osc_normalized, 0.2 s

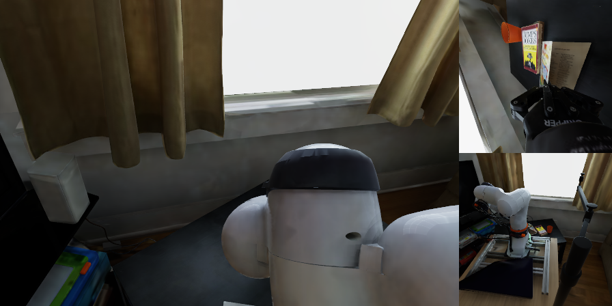R 519 42 107, 48 -55 -69, -36 59 -72, 3. Camera 26 452 863, 73 -32 -60, -36 -93 6

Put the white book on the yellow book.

[-0.001, 0.001, 0.016, 0.000, 0.000, 0.000, 0.99]
